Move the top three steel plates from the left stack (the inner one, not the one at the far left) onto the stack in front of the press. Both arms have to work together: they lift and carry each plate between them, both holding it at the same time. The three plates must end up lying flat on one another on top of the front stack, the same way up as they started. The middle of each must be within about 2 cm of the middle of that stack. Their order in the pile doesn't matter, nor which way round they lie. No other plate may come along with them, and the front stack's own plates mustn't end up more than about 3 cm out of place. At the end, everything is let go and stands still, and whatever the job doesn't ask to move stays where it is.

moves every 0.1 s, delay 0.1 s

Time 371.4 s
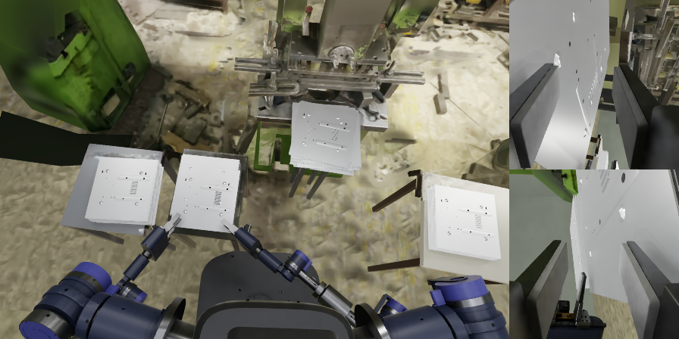C568 R474802313426523564517597485030e606774216 L428802319554522581511402519029e357740184

R509501490502499503500 L489501491503506499500
R510501490503500503500 L489500491503506498500
R510501490503500503500 L490500491504506498500
R509501490502499503500 L490501491503506498500
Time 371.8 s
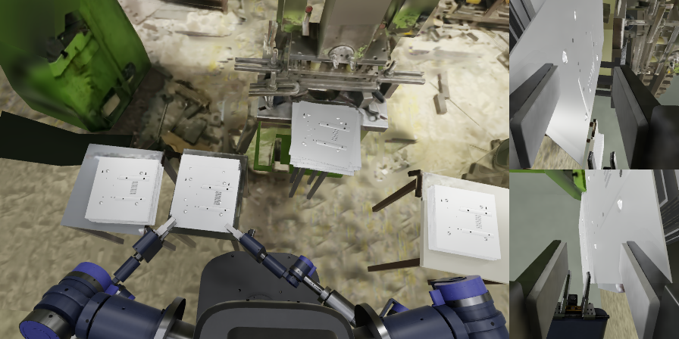C568 R477801309425517564513599489030e610773213 L423802316560517578511401513029e349737188

R509501490502499503500 L490501491503506498500
R509501490502500503500 L490500491503506498500
R509502490502500503500 L490501492503506497500
R509502490503499503500 L490502492503505497500
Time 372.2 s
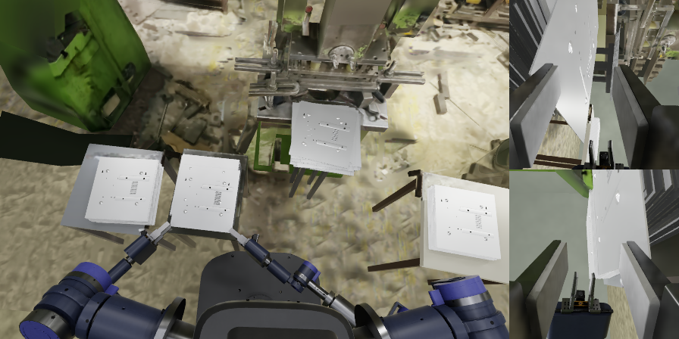C568 R481801305424511564508599493030e614773210 L418802312568512573508401508029e342735193

R506507494503500503500 L493506495504503498500
R504511497503500504500e495499496 L496510497504501497500
R503512498503500504500 L499511499504500496500
R502512499503500503500 L499512499504500497500
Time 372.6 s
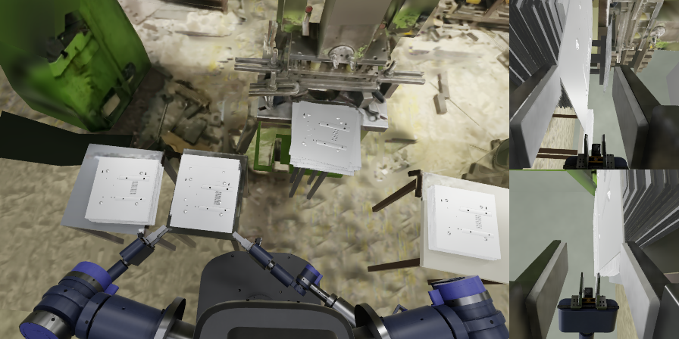C568 R483805302423504564503600498030e615773209 L415805309571504570504400503029e340737197

R497508502502500502500 L503508503502500498500
R492504506 L507504507
R491501507 L507502508
R492500506 L506501508
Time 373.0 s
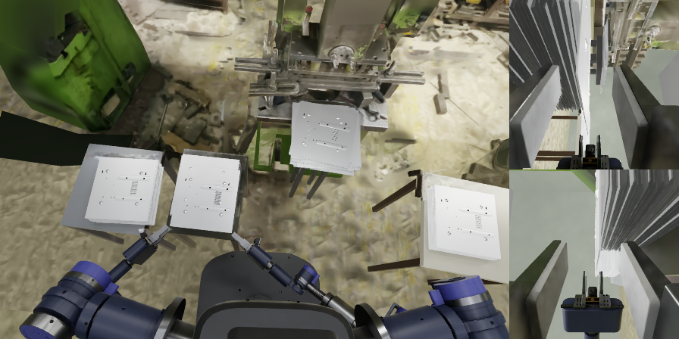C568 R481809304423500564500600500030e611773211 L417808311571501570501400500029e343742200

R493501505 L506500507
R494500505 L506500506
R494500505 L505501505
R494500504 L505500505
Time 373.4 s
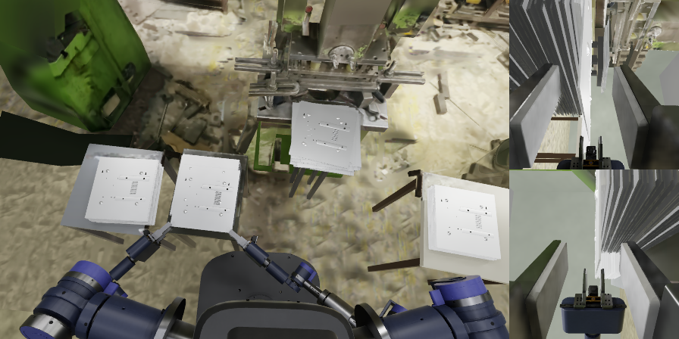C568 R479809306423500564500600500030e608773213 L420809314571501571501400500029e344744201

R495500504 L505500505
R497500503 L502500503
R498500502 L502500502
R497500502 L503501503
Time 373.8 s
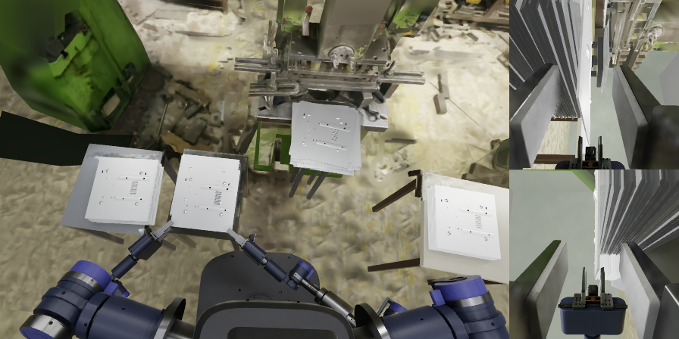C568 R477809307423500564500600500030e607773214 L421809315571501571501400500029e345745202

R496500503 L503501503
R496500503 L503500503
R497500503 L503500503
R498500502e500502507 L502500502
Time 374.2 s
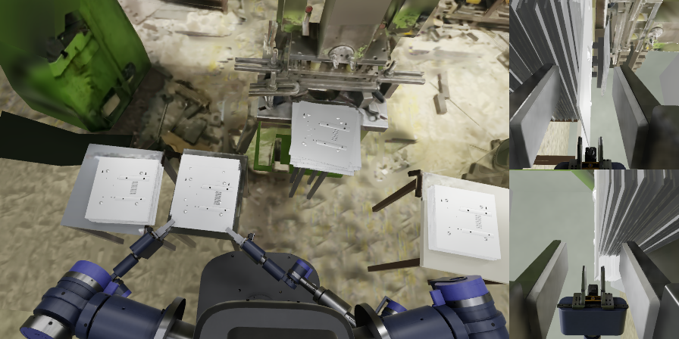C568 R476809308423500564501600500030e606774216 L422809317571501571501400500029e346746203

R498500502e500502507 L502500502
R498500501
R499500501 L501500501
R499500501 L501500502
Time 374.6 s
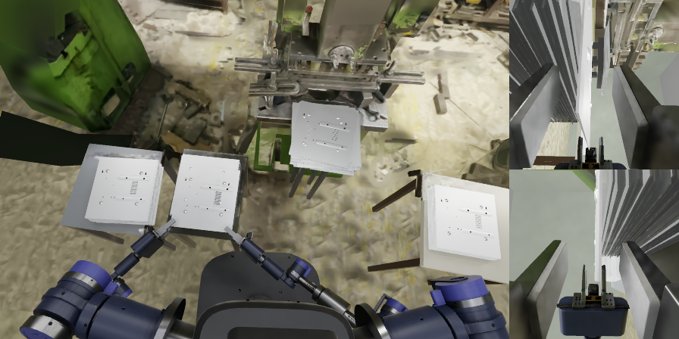C568 R475809309423500564501600500030e605774217 L423809317571501571501400500029e346746203

R498500502 L502500502
R498501502 L502501501
R498500501 L501501502
R498500501 L501500502
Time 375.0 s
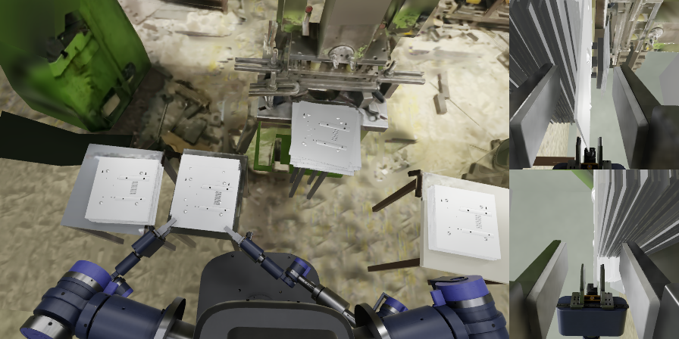C568 R474809309423500564501600500030e605774218 L424809318571500571501400500029e346747203

R498500502 L502500502
R498500502 L502500502
R498500502 L502500501
L502500501
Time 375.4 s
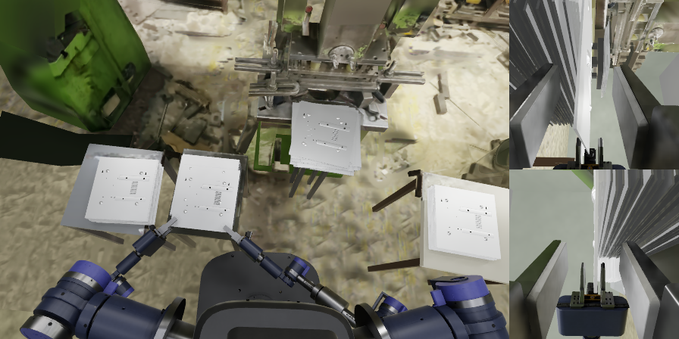C568 R473809310423501564501600500030e604774219 L424809319571501571501400500029e347747204

R499500501 L501500502
hold
hold
hold
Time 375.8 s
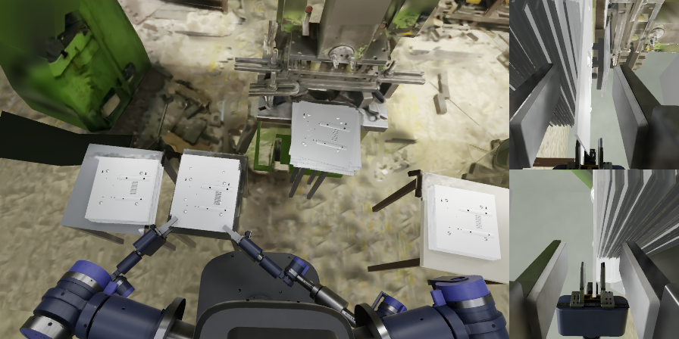C568 R473809310423500564501600500030e603774219 L424809319571501571501400500029e347747204

hold
R500500500500500501470 L500501500501500500470
R500500500500500501470 L500501500501500500471
R500500500500500500489 L500500500500500500489
hold
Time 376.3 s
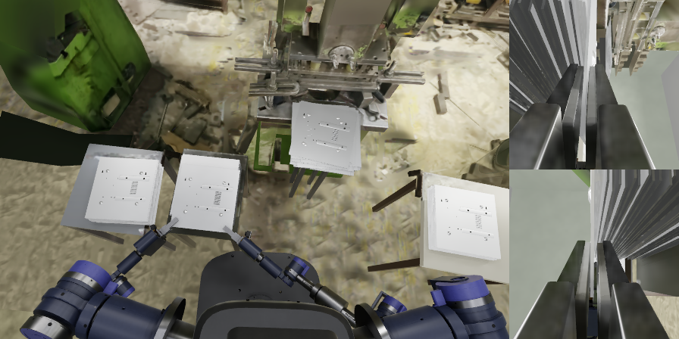C568 R473810310423500564502600502003e603774219 L424810319571501571503400499003e347748204

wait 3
R500499500
R502494501 L503494500
R504489501 L505488501
R506487501 L505486501
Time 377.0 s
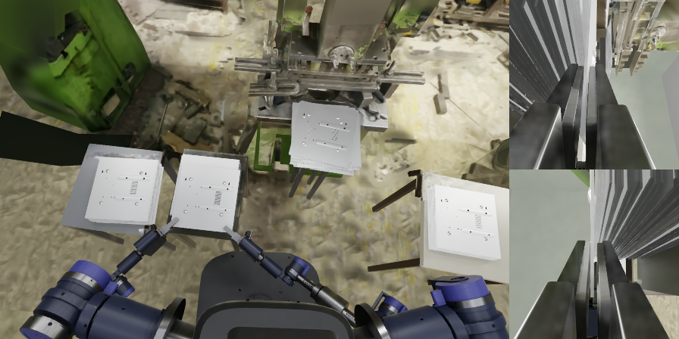C568 R474808310423501564502600501003e605774218 L425808319571502571503400500003e347747203

R505487501 L505488500
R505487501 L505488500
R506487501 L505487501
R505487501 L505486501
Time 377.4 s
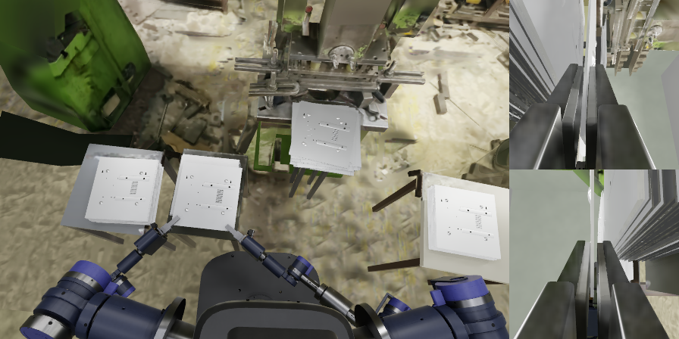C568 R476803311423501564502600501003e608774217 L427803320571501571502400500003e346745202

R505488501 L505487501
R505487501 L505487501
R505487501 L505487501
R505487502 L505487501
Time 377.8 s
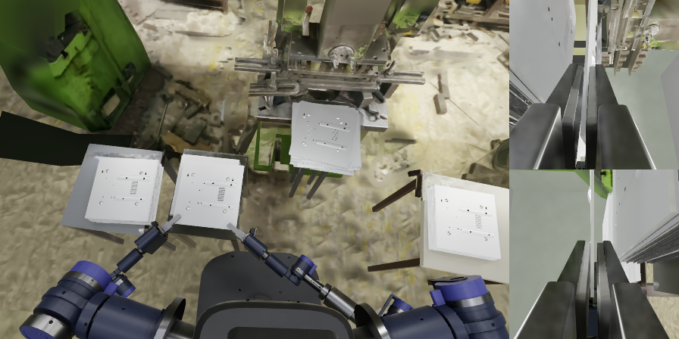C568 R478797311423501564502600501003e612774216 L430797320571501571503400500003e345743200

R503493501 L503493500
R501498500 L501498500
hold
hold
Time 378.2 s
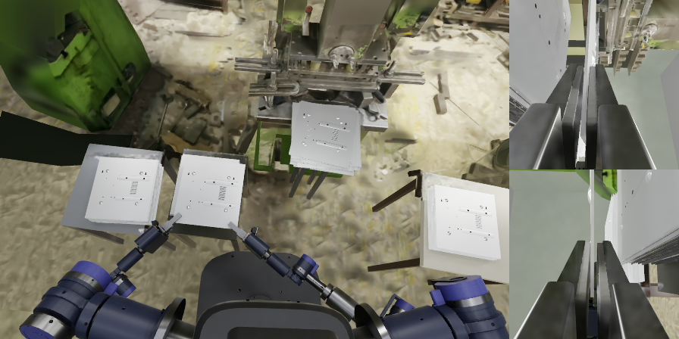C568 R479796311423501564502600501003e614775217 L431795320571501571502400500003e345743200

hold
R505497502 L505497503
R510495505 L510495505
R511495506 L511494506500501500498
R510494506 L511494507
R511495506500501500497 L511494507
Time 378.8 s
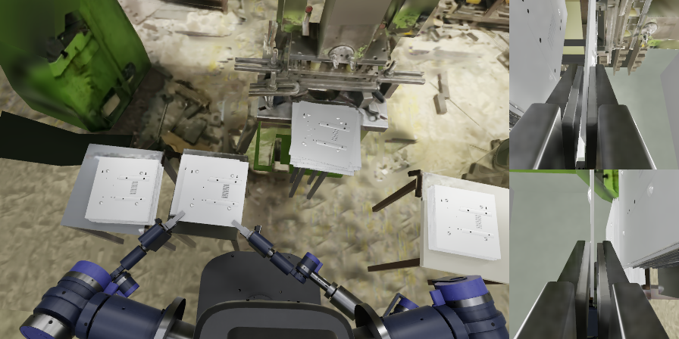C568 R484793314423501564502600501003e618775217 L435793323571501570502400500003e346745201

R511495505e507500498 L511495507
R511495505 L511495507500501500498
R511495506501501500497 L511494507
R511494506 L511494507
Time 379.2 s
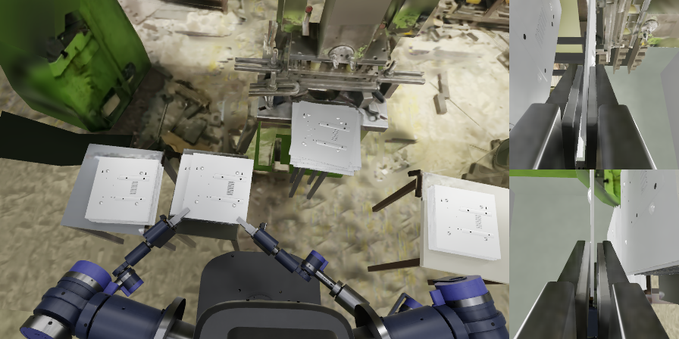C568 R489791316424501565501600501003e622775218 L440791325572502569503400499003e347747203

R511494505 L511495506
R511495506 L511495507500501499498
R511495506500501500497 L511495507
R511494505 L511494507
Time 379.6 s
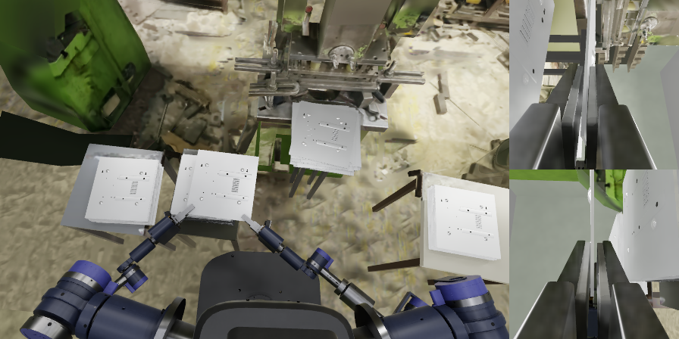C568 R493789318425501566502600501003e626775219 L445789328573501569502400499003e349749205

R511495505 L511494507
R511495506 L511494507500501500498
R510494506500501500497 L510495507
R510494506 L510495507
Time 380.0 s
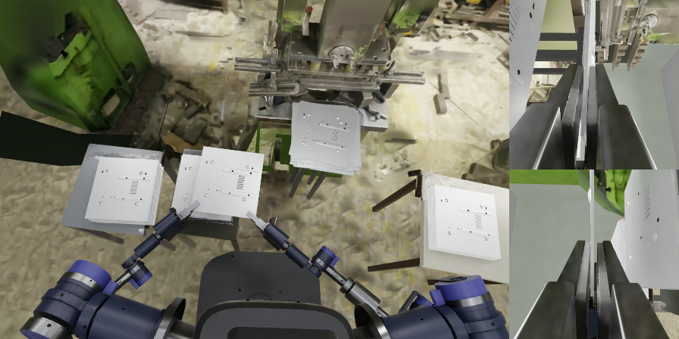C568 R498787320425501566502600501003e630775219 L450786331573501568502400499003e350751207

R511495505 L511494507
R511495505 L511494507500501500498
R511495506500501500497 L511495507
R511494506 L511495507
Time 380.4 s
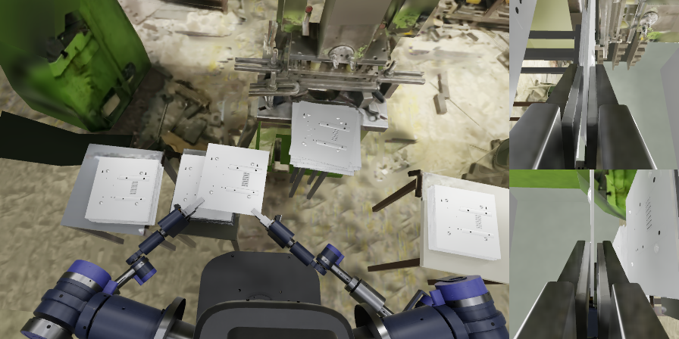C568 R503785323426501567502600501003e634774220 L455784333574501567502400499003e352754210

R511494505 L511495507
R511495506 L511494507
R511495506501501500497 L511494506500501500498
R511495506 L511496507
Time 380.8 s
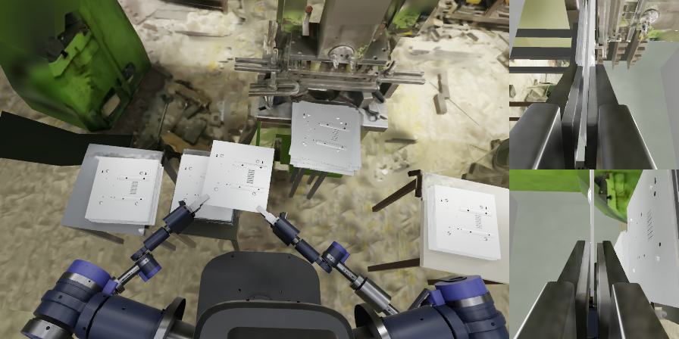C568 R507783325426501568501600501003e638774222 L459782336574501567502400499003e354756213

R511497506 L511497507
R511497506 L512497507
R512497506 L512497507
R512497506500501499497 L512497508500501500498
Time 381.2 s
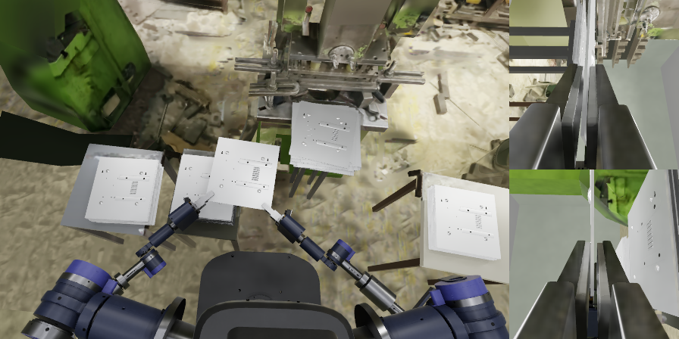C568 R512782327427500568501600501003e642773223 L464781338574501567502400499003e356759216

R511497506 L511497508
R511497506 L511497507
R511498506 L511498506
R511499506 L511499507
